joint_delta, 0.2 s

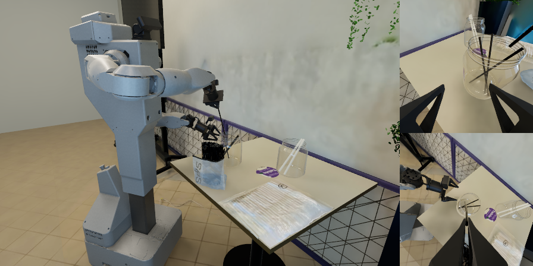R joints -88 -43 95 117 -59 -38 23, 476 85 368, 9 68 -73, 98 6 18, 5. L joints -32 4 2 -125 4 26 0, 439 242 134, 92 -1 -39, -1 -100 0, 89. Camera 816 -1125 675, -32 88 -34, 94 34 0

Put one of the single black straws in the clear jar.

R542518487483541510499499
